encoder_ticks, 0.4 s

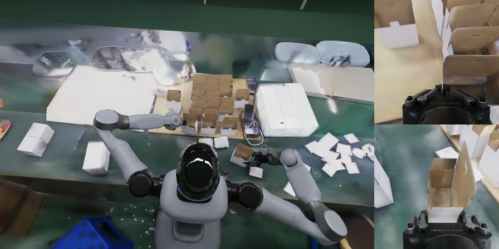R joints -140 18 85 114 32 -12 -60, 291 -328 112, 22 59 -78, 93 -36 -1, 52. L joints 146 45 -90 -110 -139 16 -48, 526 100 120, 47 -16 -87, -21 -97 6, 2. Camera -184 28 1355, 49 3 -87, 8 -100 1
459,2252,3010,3343,2417,1916,1364,52,3707,2563,1025,794,464,2228,1505,2

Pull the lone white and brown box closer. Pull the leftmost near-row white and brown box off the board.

443,2151,2902,3344,2428,1987,1484,47,3706,2562,1024,794,463,2228,1505,1
